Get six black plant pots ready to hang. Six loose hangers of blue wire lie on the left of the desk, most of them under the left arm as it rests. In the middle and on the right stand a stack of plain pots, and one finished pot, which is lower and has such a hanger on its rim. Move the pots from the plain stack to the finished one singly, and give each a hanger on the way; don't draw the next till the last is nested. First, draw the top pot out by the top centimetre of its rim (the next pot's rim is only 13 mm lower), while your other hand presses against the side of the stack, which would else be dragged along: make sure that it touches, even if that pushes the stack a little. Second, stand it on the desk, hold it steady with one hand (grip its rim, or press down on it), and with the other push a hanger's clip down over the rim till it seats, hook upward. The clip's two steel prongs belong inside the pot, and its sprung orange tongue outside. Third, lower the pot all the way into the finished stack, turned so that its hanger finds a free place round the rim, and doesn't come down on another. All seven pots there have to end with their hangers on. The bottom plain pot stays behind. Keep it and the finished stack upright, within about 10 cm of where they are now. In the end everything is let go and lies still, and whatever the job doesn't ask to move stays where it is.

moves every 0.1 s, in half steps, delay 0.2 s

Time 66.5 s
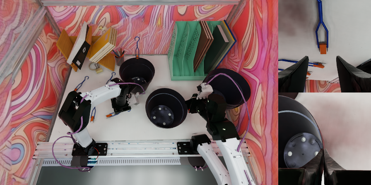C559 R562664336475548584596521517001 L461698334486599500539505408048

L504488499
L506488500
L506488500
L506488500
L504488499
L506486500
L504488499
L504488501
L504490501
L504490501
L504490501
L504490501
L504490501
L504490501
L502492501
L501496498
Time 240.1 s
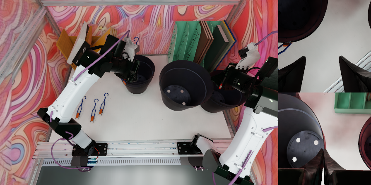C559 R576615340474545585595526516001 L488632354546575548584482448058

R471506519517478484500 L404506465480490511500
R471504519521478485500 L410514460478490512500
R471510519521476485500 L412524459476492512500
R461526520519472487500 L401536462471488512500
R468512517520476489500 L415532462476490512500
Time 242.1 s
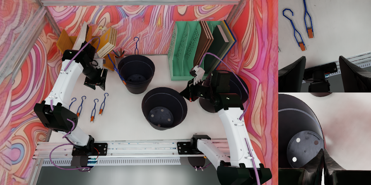C559 R552653343439554558578526557001 L442661355510598517599492488058

R493500517521494498500 L465588469464496516500
R497494518521496498500 L467590469464496516500
R499494518523498499500 L470588468466496515500
R499498516521498498500 L470588466466498515500
R500496515520498497500 L474590463466498515500
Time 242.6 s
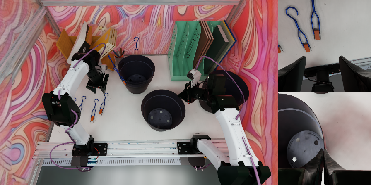C559 R551659343438554557577525559001 L439675356502600506599498490058

R499488516521498498500 L476578462469498512500
R499484518521498498500 L478566460474496511500
R499486516521498498500 L479554458476496510500
R501480517521498498500 L482540457477496508500
R501476517521498498500 L484536456477496506500
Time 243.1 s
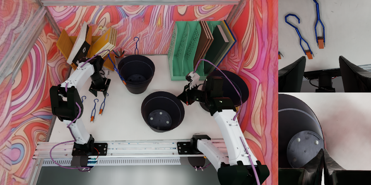C559 R551663342438555556576526559001 L437688357497600498599503490058

R501472517521498498500 L485534454477496506500
R501472517521498498500 L486538450477496506500
R501472517521498498500 L484538447475496505500
R501472517521498498500 L484538449475496505500
R501472517521498498500 L486538450477496506500
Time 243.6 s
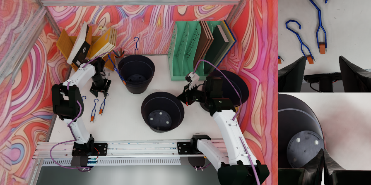C559 R551663342438555556576526559001 L437692358496600498599504490058

R501472517521498498500 L486532450478496504500
R500476515520498497500 L484526447478496504500
R501482511513500498500 L486520450478496504500
R500492506506500500500 L486518448478496504500
R501498504 L485518445475496505500
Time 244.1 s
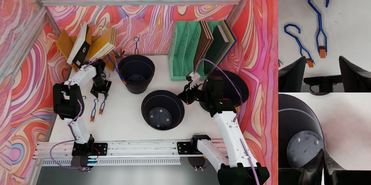C559 R551660344438550560576520562001 L437694358496600498599504490058

R501498504 L485518445475496505500
L486516444475496505500
L485516445475498505500
L485516445476498503500
L485516445476498503500
L485516445476498503500
L485516445476498503500
L486516444476498503500
L486514450478498504500
L491506462482498503500
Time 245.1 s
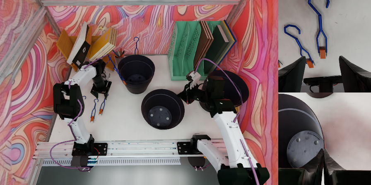C559 R551660344438550560576520562001 L436696357495600496599504490058

L493502473489498503500
L493500473489498503500
L493500475489498503500
L493500473489498503500
L493500475489498503500
L493500475489498503500
L493500475489498503500
L493500475489498503500
L493500475489498503500
L494500477489498503500
L495502482491498502500
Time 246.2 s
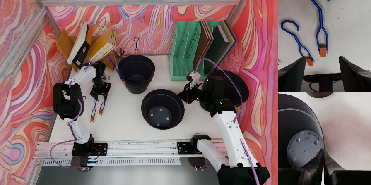C559 R551660344438550560576520562001 L436696354495600492599505491058

L498502487
L498502491
L498500493
L499500496
hold
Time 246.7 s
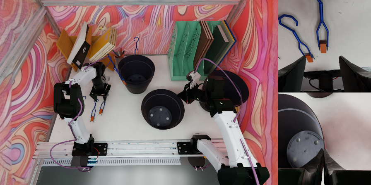C559 R551660344438550560576520562001 L435696352494599488599505491058

hold
R500504500 L498512491493498502500
R500508500 L498522487487498502500
R500512500 L497534480480498503500
R501518498 L496538478476498503500
R501522498 L497536480480498503500
R499526496 L497532482485498502500
R499526496 L499530489491498502500
